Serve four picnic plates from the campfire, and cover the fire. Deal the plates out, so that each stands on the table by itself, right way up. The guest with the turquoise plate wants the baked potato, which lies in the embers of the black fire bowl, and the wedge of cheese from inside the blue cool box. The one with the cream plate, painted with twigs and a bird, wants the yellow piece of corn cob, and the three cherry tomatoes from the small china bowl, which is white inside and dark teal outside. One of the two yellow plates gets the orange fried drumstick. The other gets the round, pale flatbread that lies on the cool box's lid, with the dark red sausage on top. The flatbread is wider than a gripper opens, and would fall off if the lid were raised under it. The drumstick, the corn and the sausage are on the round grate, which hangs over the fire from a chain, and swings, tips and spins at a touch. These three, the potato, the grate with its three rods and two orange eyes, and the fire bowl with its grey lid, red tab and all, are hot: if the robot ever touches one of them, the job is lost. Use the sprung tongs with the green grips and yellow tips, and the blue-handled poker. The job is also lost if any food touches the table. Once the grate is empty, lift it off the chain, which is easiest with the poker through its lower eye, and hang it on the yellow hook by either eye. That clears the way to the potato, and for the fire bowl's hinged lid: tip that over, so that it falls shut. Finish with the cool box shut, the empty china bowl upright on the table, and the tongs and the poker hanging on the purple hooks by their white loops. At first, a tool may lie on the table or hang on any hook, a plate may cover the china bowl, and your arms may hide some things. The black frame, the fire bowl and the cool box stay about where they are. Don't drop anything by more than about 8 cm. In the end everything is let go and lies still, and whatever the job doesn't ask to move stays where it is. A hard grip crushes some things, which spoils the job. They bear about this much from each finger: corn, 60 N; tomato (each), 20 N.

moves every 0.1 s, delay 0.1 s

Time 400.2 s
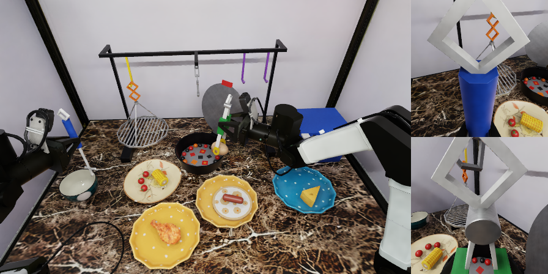C540 R510608398413499549549502587043 L409603372533521592594501466018

R509493495
R505494497
R501498498
R499502499
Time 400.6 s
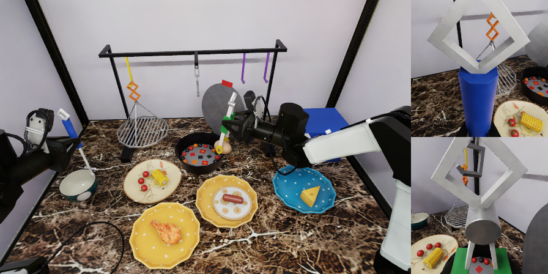C540 R513606397413498549549501587043 L409603372533521592594501466018

R499504500
R499503500
R499502500
R499502500
R500502501
R500502501
R500502501
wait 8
R510500498499502499500
R520499495497505498500
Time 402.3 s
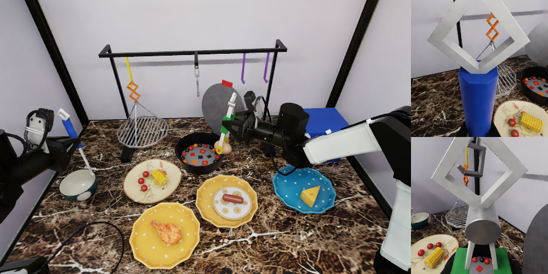C540 R513606397413498549549501587043 L409603372533521592594501466018

R537495487497507498500
R550483481499508498500
R558475479501509499500
R559477478502509500500
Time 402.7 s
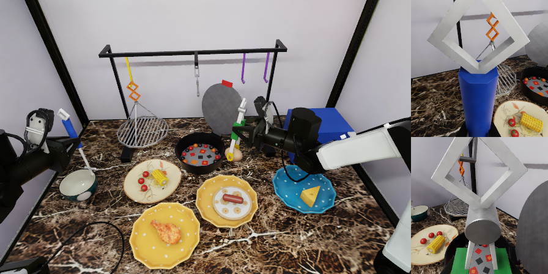C540 R523608393416503554554504584043 L409603372533521592594501466018

R557489477500508499500
R556502476498507498500
R554508476497506497500
R554509476497506497500
